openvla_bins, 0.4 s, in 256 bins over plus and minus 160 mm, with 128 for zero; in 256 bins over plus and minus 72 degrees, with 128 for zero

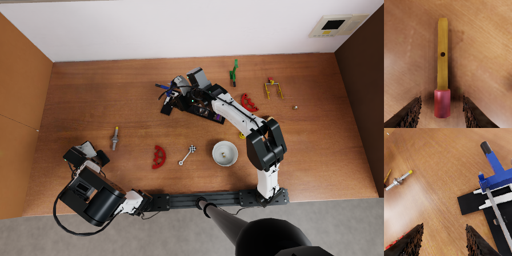R -76 -115 866, -73 6 68, 53 -58 62, 40. L -435 144 934, -27 -4 96, 78 -60 19, 39. Camera 949, 0 -31 -95

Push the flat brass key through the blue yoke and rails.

128 128 128 128 128 128 117 128 128 128 128 128 128 0
